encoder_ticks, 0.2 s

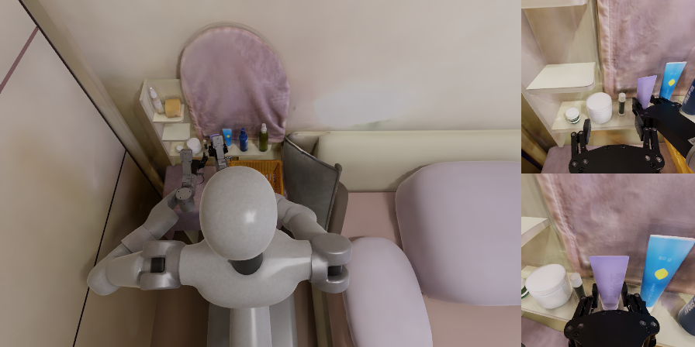R joints 45 -9 -69 -50 50 1 -40, 621 161 50, 93 26 -27, 27 -96 0, 34. L joints -10 48 39 -112 -53 7 41, 524 240 98, 97 1 -26, 1 -100 1, 69. Camera -162 -22 1141, 50 -2 -87, -1 -100 2
2563,1944,1259,1475,2615,2064,1592,34,1937,2599,2487,769,1444,2133,2517,69

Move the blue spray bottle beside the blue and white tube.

2573,1940,1237,1493,2639,2046,1593,19,1937,2599,2487,769,1444,2133,2517,70
